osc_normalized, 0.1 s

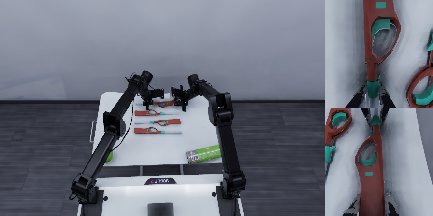R 498 -93 14, 1 72 -69, 100 0 1, 30. L 503 38 16, 4 -26 -97, -100 -2 -4, 13. Camera -96 -13 996, 50 -1 -87, -4 -100 -1

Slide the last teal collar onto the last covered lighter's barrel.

[0.000, 0.000, 0.000, 0.000, 0.000, 0.000, 0.63, 0.000, 0.000, 0.000, 0.000, 0.000, 0.000, 1.00]
